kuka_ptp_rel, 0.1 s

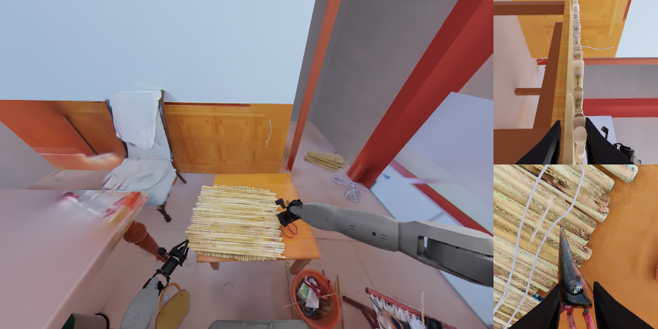R joints -56 -45 92 90 -99 -43 -32, 565 -157 53, 23 11 -97, 43 -90 0, 30. L joints -18 23 6 -72 94 33 40, 460 383 12, 90 -43 -1, 1 0 100, 22. Torso joints -500. Base. Camera 154 61 827, 77 0 -64, 0 -100 0

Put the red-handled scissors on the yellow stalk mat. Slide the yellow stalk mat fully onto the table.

R: PTP_REL {A1 -0.09, A2 1.43, A3 -0.19, A4 -1.33, A5 -0.68, A6 -0.33, A7 -0.64}
R: GRIP(0.0)
L: PTP_REL {A1 1.49, A2 -0.29, A3 -0.41, A4 1.07, A5 -0.08, A6 -0.11, A7 -0.40}
L: GRIP(0.0)
